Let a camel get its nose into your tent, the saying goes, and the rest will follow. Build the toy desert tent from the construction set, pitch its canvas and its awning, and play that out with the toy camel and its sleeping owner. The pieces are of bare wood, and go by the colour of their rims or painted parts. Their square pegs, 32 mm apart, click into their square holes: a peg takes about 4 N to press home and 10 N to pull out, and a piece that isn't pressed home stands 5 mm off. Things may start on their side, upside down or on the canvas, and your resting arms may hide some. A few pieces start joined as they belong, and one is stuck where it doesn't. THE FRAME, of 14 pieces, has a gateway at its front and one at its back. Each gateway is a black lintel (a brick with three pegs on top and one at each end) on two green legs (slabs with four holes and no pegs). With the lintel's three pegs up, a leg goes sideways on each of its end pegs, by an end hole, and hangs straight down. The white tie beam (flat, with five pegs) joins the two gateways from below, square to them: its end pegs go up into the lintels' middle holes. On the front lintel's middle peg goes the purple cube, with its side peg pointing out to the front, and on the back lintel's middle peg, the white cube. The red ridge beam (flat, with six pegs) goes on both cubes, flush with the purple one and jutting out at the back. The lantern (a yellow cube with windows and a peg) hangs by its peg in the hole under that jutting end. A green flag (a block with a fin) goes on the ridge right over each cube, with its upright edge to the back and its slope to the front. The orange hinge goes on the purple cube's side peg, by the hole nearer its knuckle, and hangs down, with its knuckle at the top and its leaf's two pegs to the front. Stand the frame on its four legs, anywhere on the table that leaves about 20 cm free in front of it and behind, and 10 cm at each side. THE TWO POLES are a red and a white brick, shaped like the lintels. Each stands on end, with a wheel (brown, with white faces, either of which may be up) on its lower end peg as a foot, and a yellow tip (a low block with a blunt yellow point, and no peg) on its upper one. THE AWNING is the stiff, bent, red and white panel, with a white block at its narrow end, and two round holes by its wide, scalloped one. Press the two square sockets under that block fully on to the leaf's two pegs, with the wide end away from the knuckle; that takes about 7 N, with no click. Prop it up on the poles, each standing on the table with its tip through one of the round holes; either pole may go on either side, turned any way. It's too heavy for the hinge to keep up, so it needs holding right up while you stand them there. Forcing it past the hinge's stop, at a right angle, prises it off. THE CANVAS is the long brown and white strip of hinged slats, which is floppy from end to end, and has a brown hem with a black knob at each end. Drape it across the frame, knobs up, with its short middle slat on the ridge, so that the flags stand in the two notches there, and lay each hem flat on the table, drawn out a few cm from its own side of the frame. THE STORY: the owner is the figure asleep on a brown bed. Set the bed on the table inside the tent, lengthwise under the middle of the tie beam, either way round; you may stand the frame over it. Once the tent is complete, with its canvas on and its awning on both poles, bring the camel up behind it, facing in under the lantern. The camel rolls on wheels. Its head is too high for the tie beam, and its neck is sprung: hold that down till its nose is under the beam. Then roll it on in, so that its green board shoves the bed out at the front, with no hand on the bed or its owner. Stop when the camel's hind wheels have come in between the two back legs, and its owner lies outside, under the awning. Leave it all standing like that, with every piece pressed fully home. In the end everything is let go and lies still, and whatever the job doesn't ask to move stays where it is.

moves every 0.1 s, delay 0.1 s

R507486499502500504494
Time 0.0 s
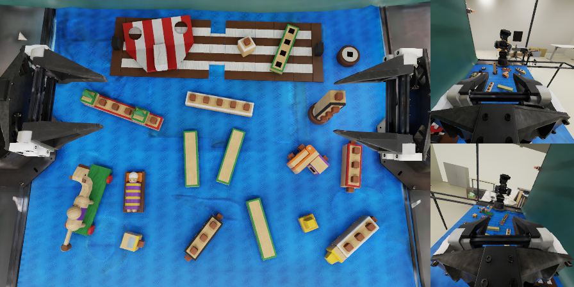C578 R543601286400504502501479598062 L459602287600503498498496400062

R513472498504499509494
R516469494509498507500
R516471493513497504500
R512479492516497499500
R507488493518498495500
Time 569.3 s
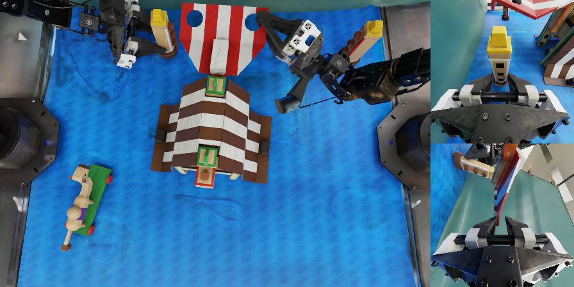C578 R520627339421483559495406465019 L470661345586550499499499400031

R498495500
R498496499
R498495500
R498495500
R498495500
R498495500
R498497499
R498497500
R499498499
R499498499
R499498499
R499498499 L511500497
R499498499 L522501494
R499498499 L531500492
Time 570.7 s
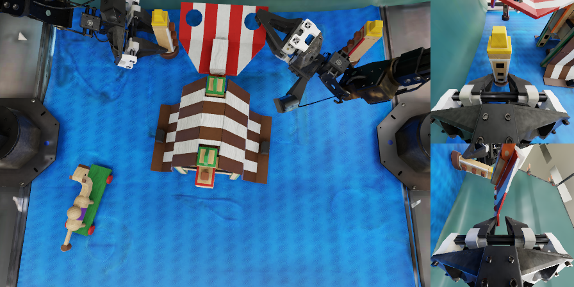C578 R519626339421482559495406465019 L473661344586551498499499400031

R499498499 L530500494
R499498499 L522500497
R499498499 L518499499
R499498499 L516499500499499500490
L515500499
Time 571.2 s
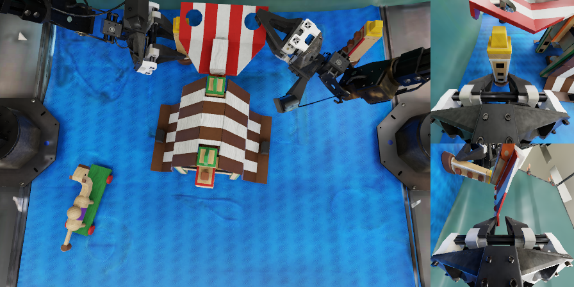C578 R519626339421482559495406465019 L482662341586551498498499400031

L513499500
L509499501
L508498502
L509498501
L510499500
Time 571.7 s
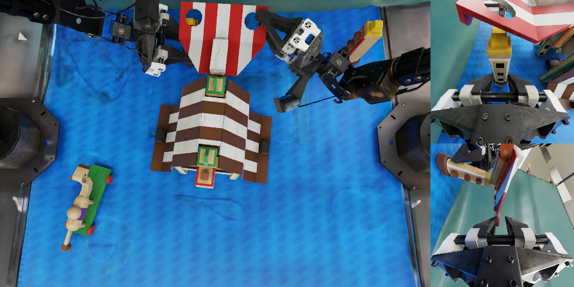C578 R519626339421482559495407465019 L486662340586551498498498400031

L510498500
L507498501
L504499503
L502499503
L502498503
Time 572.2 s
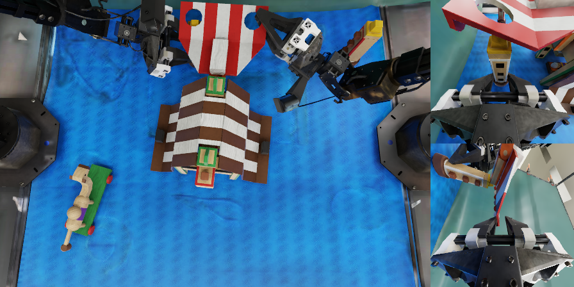C578 R519626339421482559495407465019 L488662339586551497498498400031

L502498503
L502498503
L502498503
L502498503
L502498503
L501498502
L501499502
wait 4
L499502500
L499505500
L499506500500500499490
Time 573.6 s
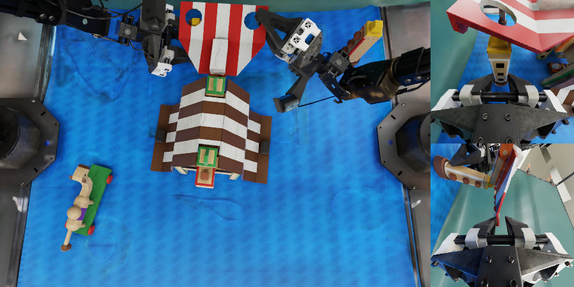C578 R519625339421482559495407465019 L489662340586551498499498400031

L499505499
L499503499
L498502499
L498501499
L498501498
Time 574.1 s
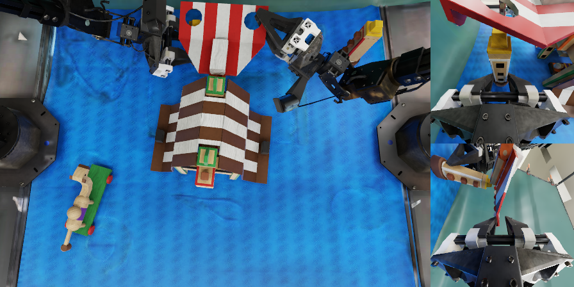C578 R519625339421482559495407465019 L489663340587550498499499400031

L499501498
L498501498
L498501498
L498501498
L498502499
L498502499
L498502499
L498502498
L498502498
L498502498
L499501499
L498502498
L499501498
L498498498
L498495497
L497497498
L498500497
L498501498
L498502498
L498502499
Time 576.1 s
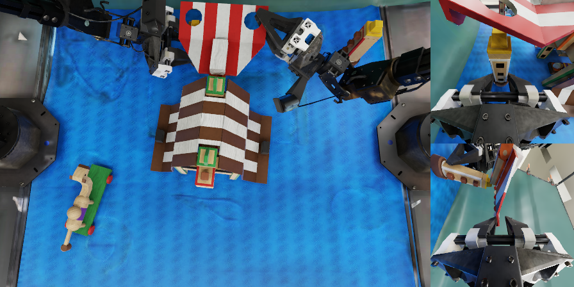C578 R519625339421482559495407465019 L489663340587550498499499400031

L498502498
L498502498
L498503498
L497503498
L497503498
L498502498
L498502498
L498502498
L498503498
L498502498
L498502499
L498502498
L498502499
L498502498
L498502499
L498502498
L498502499
L498502498499500501530
L498502499499500501530
L498502499499500501525
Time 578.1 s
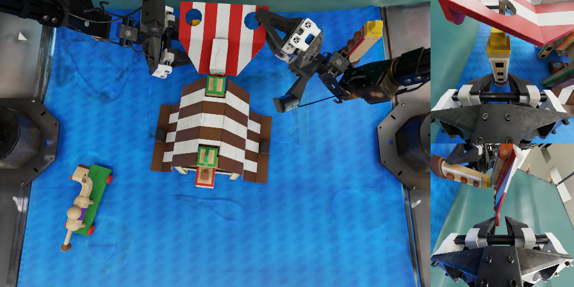C578 R519625339421482559495407465019 L489663340587550498499499400054

L498501499499500501506
L498502499
L498502499
hold
L491498498
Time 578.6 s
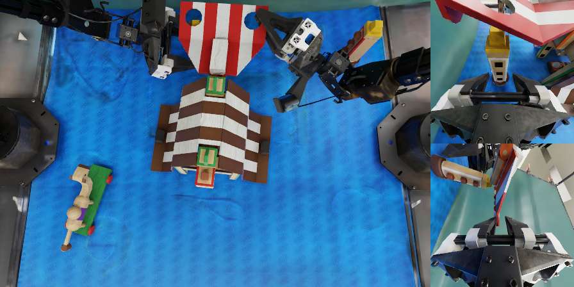C578 R519625339421482559495407465019 L489663339587550497498498400059

L484495498500500500500
L476494499
L473492500
L469494500
L468495499
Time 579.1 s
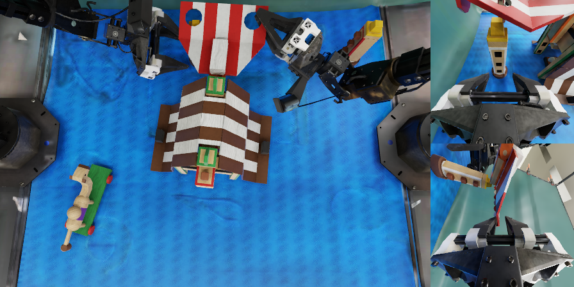C578 R519625339421482559495407465019 L480663339586550497498497400059

L468496502
L469496504502500499500
L475494502506501498460
L482491499509502497460
L493486494514504495473
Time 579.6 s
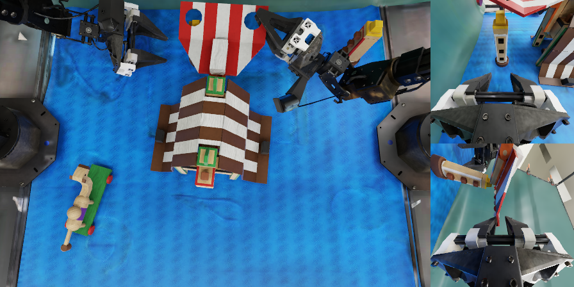C578 R519625339421482559495407465019 L469661340588548499497504400027

L498483492517504494493
L501481491518504494500
L502481490518504494500
L503481489519505494500
L502482489519504494500
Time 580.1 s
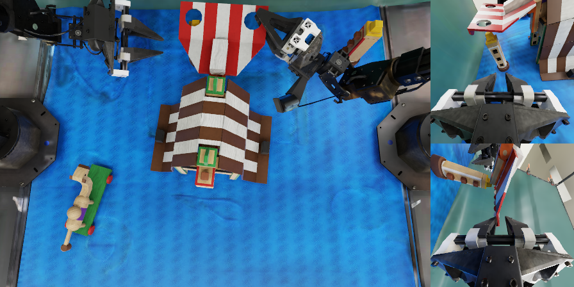C578 R519625339421482559495407465019 L469653338592540506491534406020

L502483490519503495500
L503483489518503495500
L503483489518503495500
L502484489518503496500
L502484490519502496500
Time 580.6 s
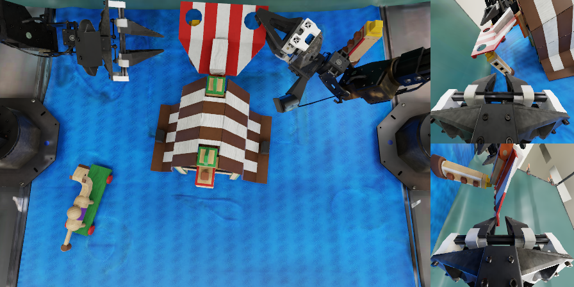C578 R519625339421482559495407465019 L471645335595530512490563423020

L502484490519502496500
L502484490519501496500
L502484489518501496500
L502484490518501496500
L502485490518501497500
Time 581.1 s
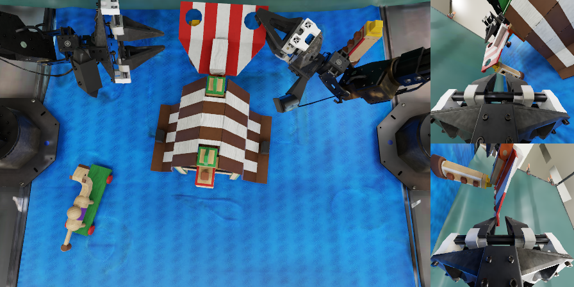C578 R519625339421482559495407465019 L473637332597519518493585448020

L501485490519500497500
L502484491519500497500
L503486491518500497500
L503487492518499497500
L505495494514499498500
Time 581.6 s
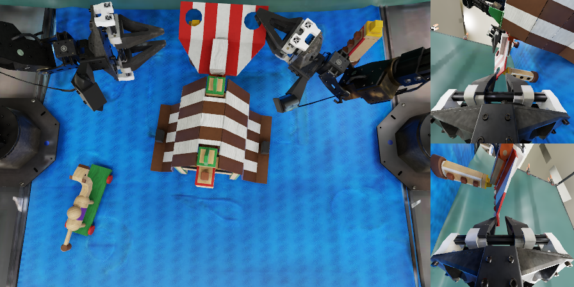C578 R519625339421482559495407465019 L475630330597508523496598479020

L508501495510499499500
L506505497505500500500
L505507499
L505508501
L506508502
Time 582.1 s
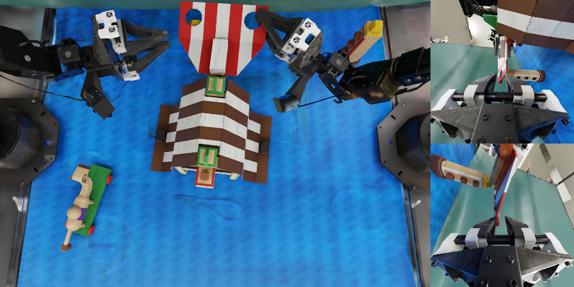C578 R519625339421482559495407465019 L476630329597505524497599489020

L507508501
L507508500
L506505500
L504503500
L503502500
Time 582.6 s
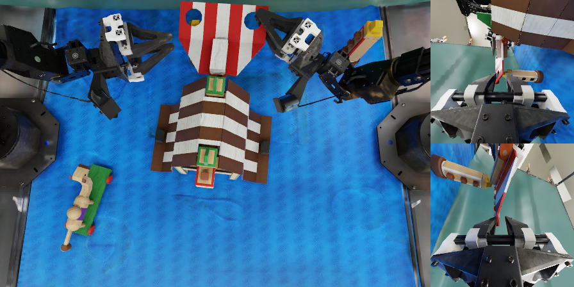C578 R519625339421482559495407465019 L478633329597505524497599489020

L503500500
L502501499
L502500499
L502501499
L502500499
L502500499
L502500499
L502500499
L502500499
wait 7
L500503500
L500506498
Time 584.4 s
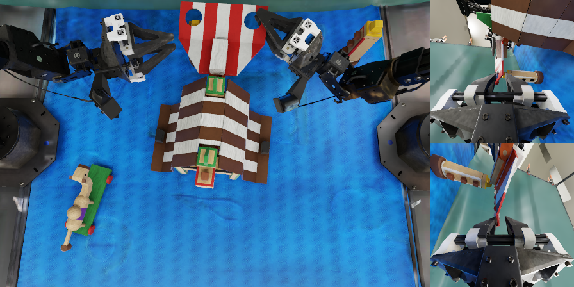C578 R519625339421482559495407465019 L479633329597505523497599489020

L500505499
L500503499
hold
hold
hold
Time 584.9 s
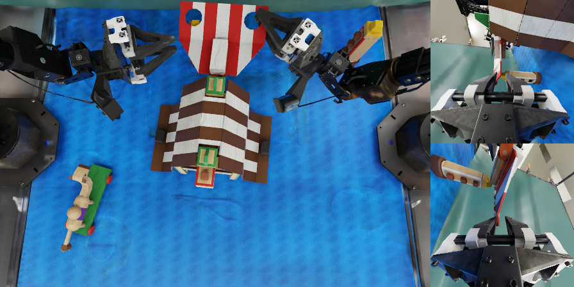C578 R519625339421482559495407465019 L479634329597505523498599488020

L507500502501499499500
L514500504501499498500
L514499503
L513499503501500498500
L512499504501499498500
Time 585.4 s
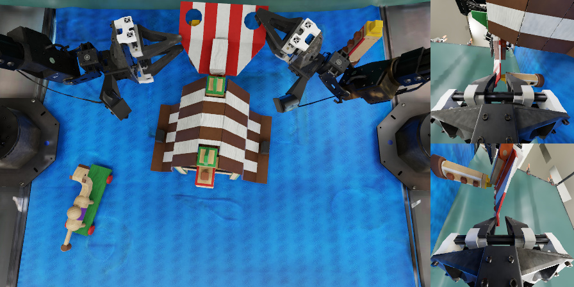C578 R519625339421482559495407465019 L483635330597503524499599489020

L511498504
L509498503501499498500
L508499503
L505496502
L502493501
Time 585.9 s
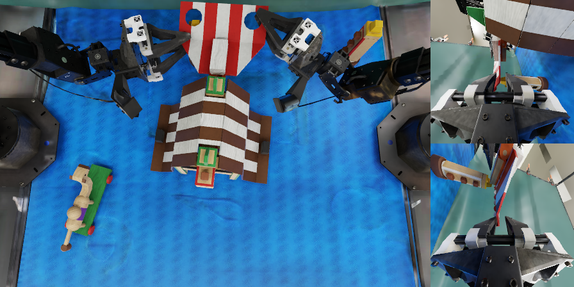C578 R519625339421482559495407465019 L487635331597501525501599490020

L500493501
L501490501
L501490501
L500492501
L500494500
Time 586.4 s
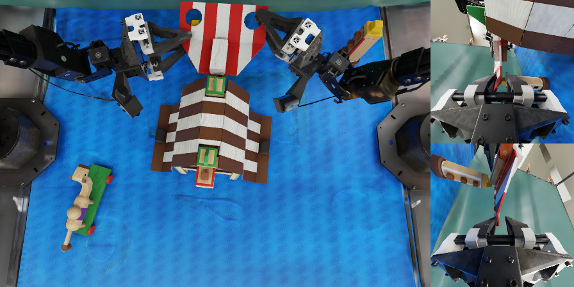C578 R519625339421482559495407465019 L487634331597502525500599490020

L500493500
L500493500
L500494500
L500493501
L500493501
L500493501
L500493501
L500493501
L500493501
L500493501
L500494501
L500493501
L500493501
L500494501
L500493501
L499495500
L500495501
L500496501
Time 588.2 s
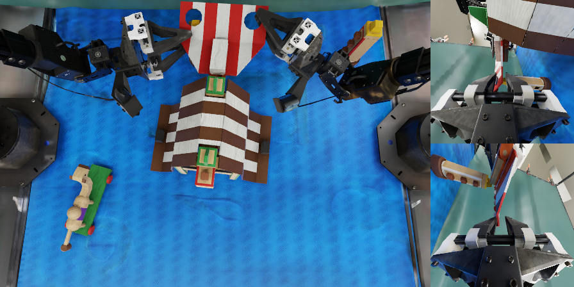C578 R519625339421482559495407465019 L487633331597502525501599490020

L499496500
L499496500
L499496500
L500496501
L500496501
L499498500
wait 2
L500496501
L500494501
R500502501 L500495501
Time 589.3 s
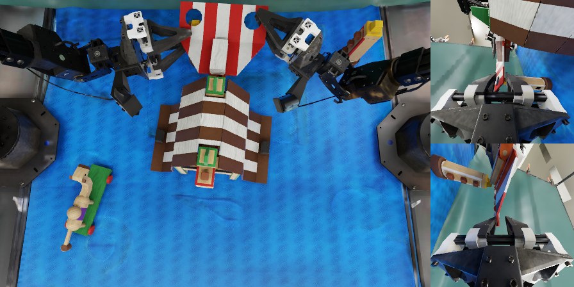C578 R519625339421482559495407465019 L487632331597501525501599490020

R500504501 L499497501
R501507502 L499497501
R501509503 L500498501
R507510500 L500498500
R512509497
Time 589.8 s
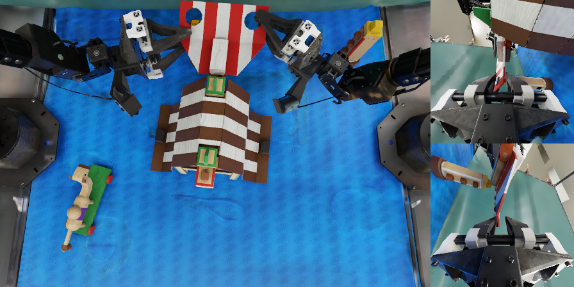C578 R519626338421480558497407464019 L487632331597501525501599490020

R512509497
R512509495
R512508496 L500498501
R512507496
R512506496
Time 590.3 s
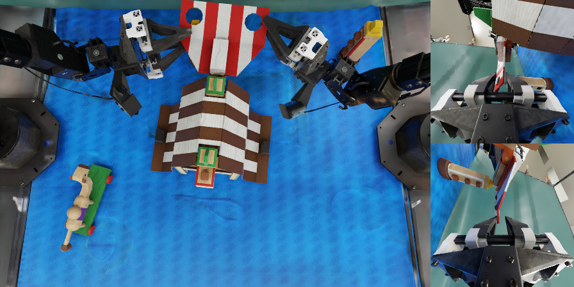C578 R523627336421480558496407464019 L487631331597501525501599490020

R511506497
R511505497
R511505497
R510504498
R508505499
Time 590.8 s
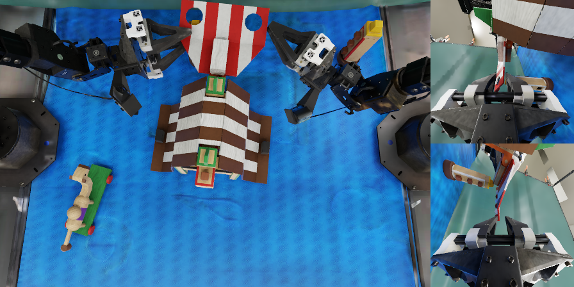C578 R526628334421480558497407464019 L487631331597501525501599490020

R506504501
R505504501
R504504502
R504504502
R504505502
R505505501
R504505502
R504505502
R504505502
R504505502
R504505501
R504504501
R503504501
R503504501
R503504501
R510500497499501501540
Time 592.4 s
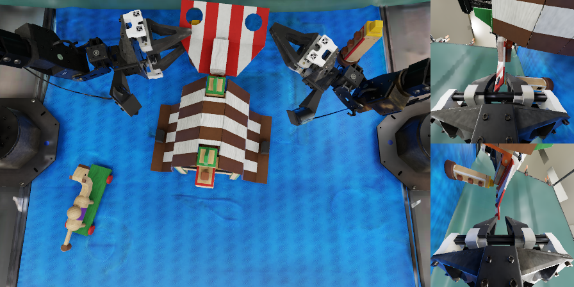C578 R527628334421480558497407464019 L487631331597501525501599490020

R517498492499501502540
R519486493496501508530
R517477496493502513510
R516477499490503515500
R516481500488503515500
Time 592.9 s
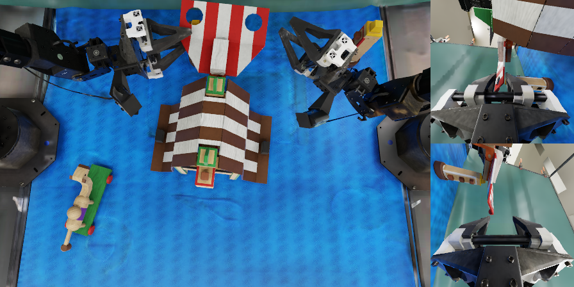C578 R533621331425473561510405471061 L487631331597501525501599490020

R516487500486503515500
R517491502485503515500
R517494502484503514500
R517496502484503514500
R516499501484503514500
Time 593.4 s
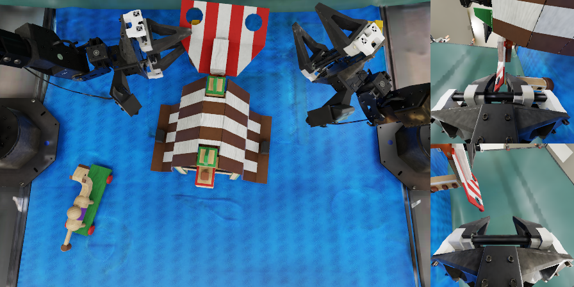C578 R539615331435471570534406492061 L487631331597501525501599490020

R516502501484502514500
R516503501484502514500
R516503501485503514500
R516504501485503514500
R516505501485502514500
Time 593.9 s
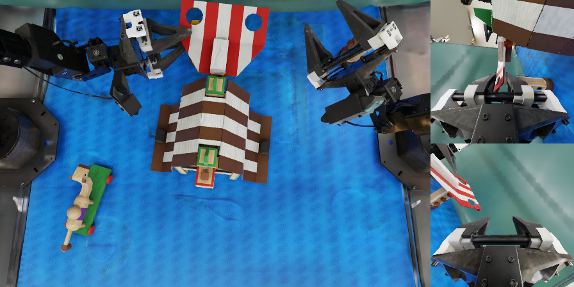C578 R546614331444474578556418513061 L487631331597501525501599490020

R516507502485503513500
R516508502485503513500
R515509501485503514500
R516510501485503514500
R516511501485503513500
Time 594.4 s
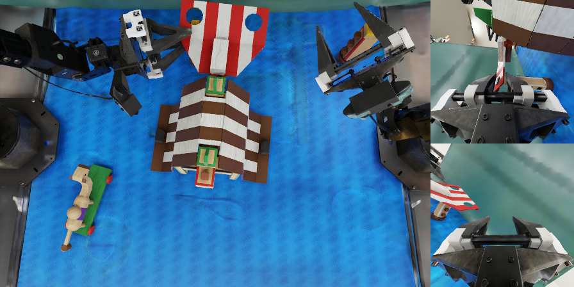C578 R552615331453480586575440528061 L487631331597501525501599490020

R516512501486504513500
R515513501486504513500
R516514501486505514500
R517514501486506514500
R517515500487506513500
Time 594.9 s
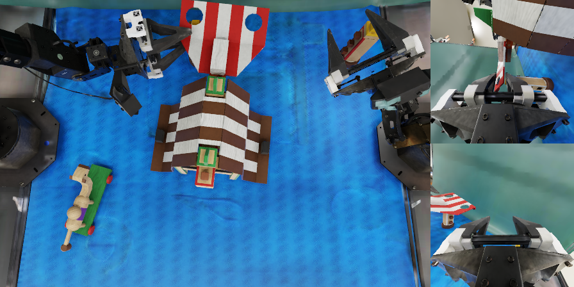C578 R559619331462489592589469533061 L487631331597501525501599490020

R517517500487506513500
R517519500488507512500
R516521500488509511500
R514522500489510511500
R516525500490513510500
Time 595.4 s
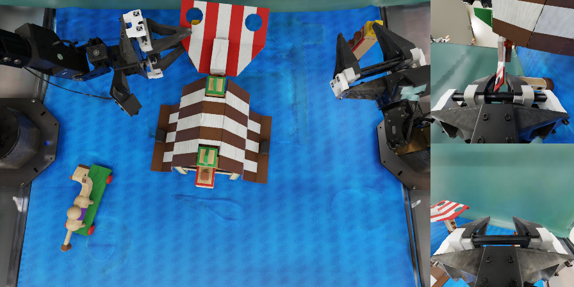C578 R566626331475501597597498525061 L487631331597501525501599490020

R517526500491514510500
R518530499493517507500
R519534500495519505500
R517536500499518499500
R516534500501516494500
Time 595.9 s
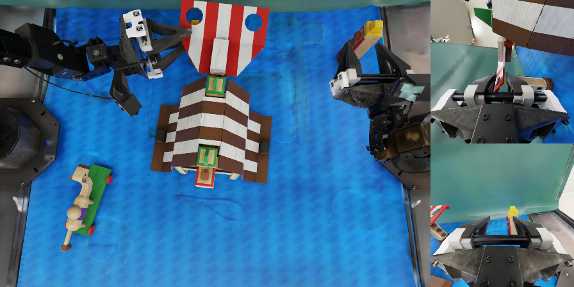C578 R574639330498509600599514500061 L487631331597501525501599490020

R512525500502511493500
R509522502502508492500
R508520504502506491500
R507519504502505491500
R507516504502505493500
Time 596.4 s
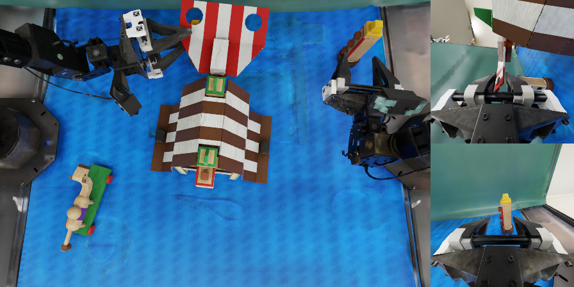C578 R576648330509505599599505490061 L487631331597501525501599490020

R506513505501504495500
R506511506501503496500
R506510507500502496500
R505510507500502496500
R505510507500502496500
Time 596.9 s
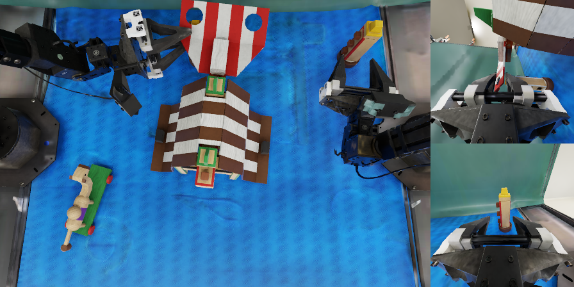C578 R577652331512503599599502488061 L487631331597501525501599490020

R505509506500502497500
R505506504
R505504503
R505502503
R504503503
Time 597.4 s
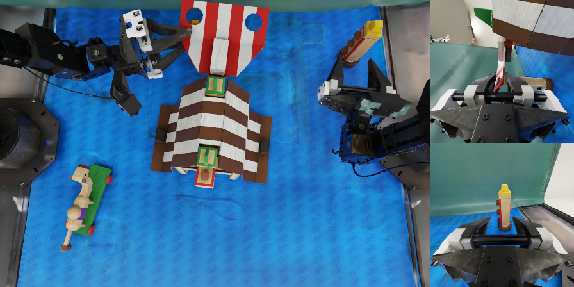C578 R577654332512503599599502488061 L487631331597501525501599490020

R505503503
R505502503
R505502502
R505502502
R505502503
R505502503
R505502503
R505502502
R505502502
R505502502
R505502503
R505502502
R506502511500502497500
R508501518500502497500
R509501517500502497500
R508501515500502497500
R508501514500501497500
R509501514500502497500
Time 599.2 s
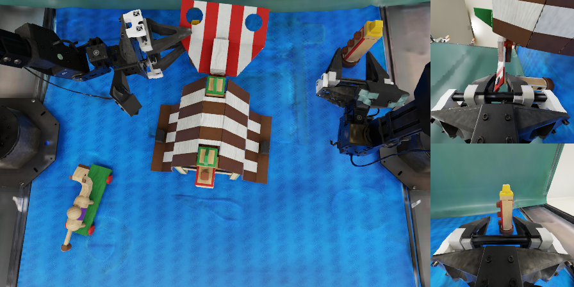C578 R577654337512503599599503488061 L487631331597501525501599490020

R510501513500502496500
R510501509500501496500
R510501508500501496500
R509501509500501496500
R510501510500502496500
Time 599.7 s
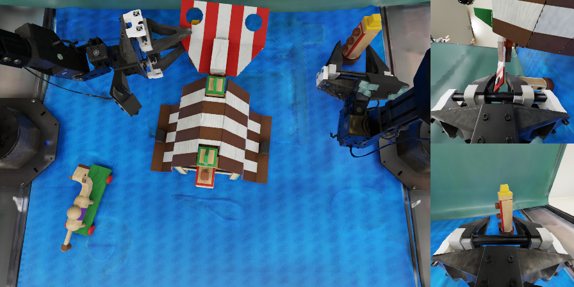C578 R577654341512503599599503488061 L487631331597501525501599490020

R510502510500502496500
R509502506500501496500
R508502504500501496500
R508502502500501496500
R509502502499502497500
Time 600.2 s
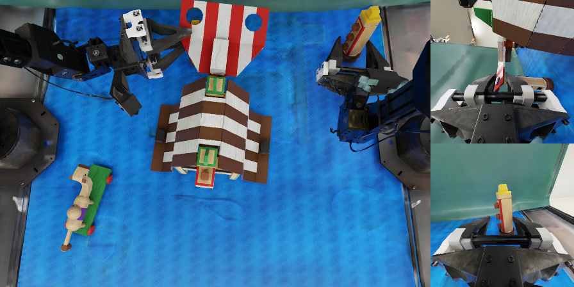C578 R577654343512502599599503488061 L487631331597501525501599490020

R509502502499502497500
R509502502499502496500
R509502502499501497500
R509502502499501497500
R509501502500502497500
R509501502500502496500
R508502502499502497500
R508502502499502497500
R508502502499502497500
R508501502500502497500
R508501502500502497500
R508501502500501497500
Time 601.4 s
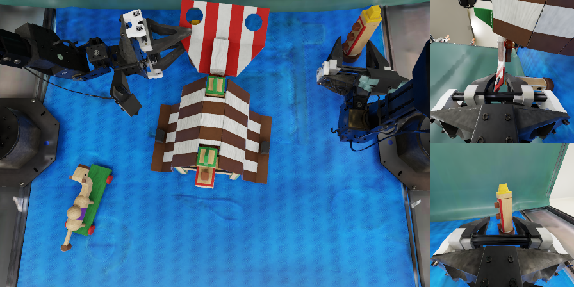C578 R578654343512503599599503488061 L487631331597501525501599490020

R507501501500501497500
R507501501500501497500
R507501501500501497500
R506501501500501497500
R506501501500501497500
R506501501500501497500
R507501501500501497500
R506502501499501497500
R507501501500501497500
R507501501500501497500
R506501501500501497500
R506501501500501497500
R509502501499501497500
R511503502500501497500
R511503502500501497500
R509502502500501497500
R507501501500501497500
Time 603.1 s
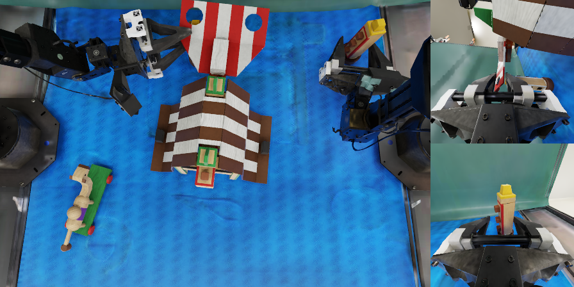C578 R579654344512503599599502488061 L487631331597501525501599490020

R506501501500501497500
R506501501500501497500
R507501501500501497500
R506501501500501497500
R506501501500501497500
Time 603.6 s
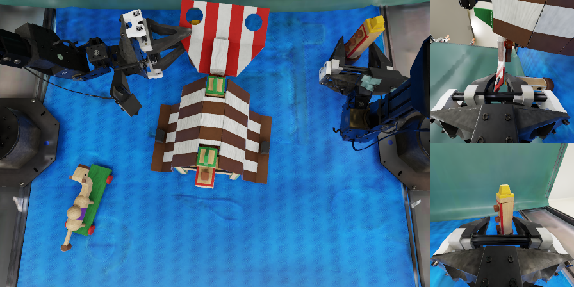C578 R579654344512503599599502488061 L487631331597501525501599490020

R507501501500501497500
R507501501500501497500
R506501501500501497500
R507501501500501497500
R507501501500501497500
R507501501500501497500
R507501501500501497500
R507501501500501497500
R504501500
R502501500
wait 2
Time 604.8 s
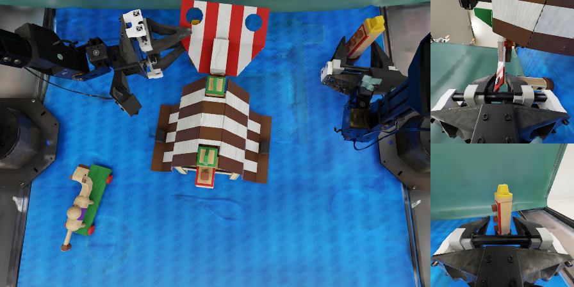C578 R581654344513502599599500487061 L487631331597501525501599490020

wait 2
R501499500500501500460
R501500500499501500460
R501500500499500500460
R501500500500500500460
R501500500500501500460
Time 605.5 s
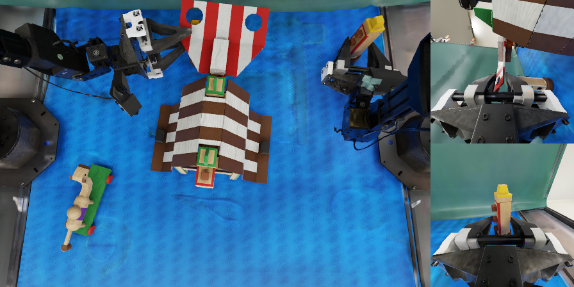C578 R581654344513502599599500487045 L487631331597501525501599490020

R500500500499500500460
hold
hold
hold
hold
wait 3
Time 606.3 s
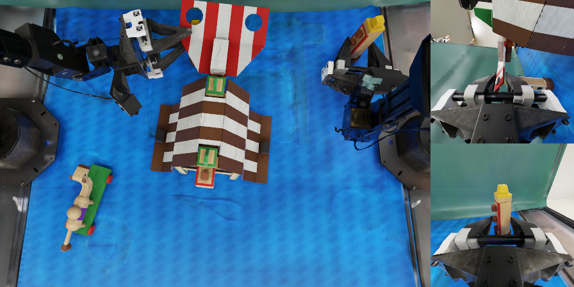C578 R581654344513503599599500487045 L487631331597501525501599490020

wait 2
R499487500501500501490
R499475500501500502490
R496469502501498503490
R492470504501496503490
R481478510502491503490
